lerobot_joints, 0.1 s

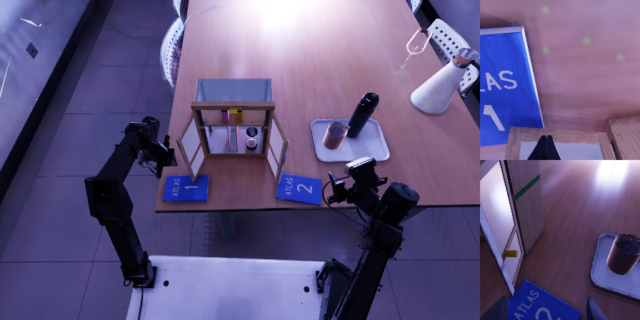R joints -30 42 53 -37 -47 -21, 258 -303 290, 88 34 -34, 36 -93 0, 53. L joints -1 112 95 -67 17 -87, 392 246 86, 6 -30 -95, 100 -5 8, 0. Camera -100 -38 962, 51 3 -86, 3 -100 -2
{"right_j1.pos": -29.7, "right_j2.pos": 41.9, "right_j3.pos": 52.7, "right_j4.pos": -37.5, "right_j5.pos": -47.5, "right_j6.pos": -21.3, "right_grip.pos": 60, "left_j1.pos": -1.0, "left_j2.pos": 111.8, "left_j3.pos": 94.8, "left_j4.pos": -67.3, "left_j5.pos": 16.6, "left_j6.pos": -87.2, "left_grip.pos": 0}

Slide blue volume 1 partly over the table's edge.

{"right_j1.pos": -29.7, "right_j2.pos": 41.9, "right_j3.pos": 52.7, "right_j4.pos": -37.5, "right_j5.pos": -47.5, "right_j6.pos": -21.3, "right_grip.pos": 61, "left_j1.pos": -0.5, "left_j2.pos": 113.8, "left_j3.pos": 96.3, "left_j4.pos": -68.9, "left_j5.pos": 18.0, "left_j6.pos": -90.0, "left_grip.pos": 0}
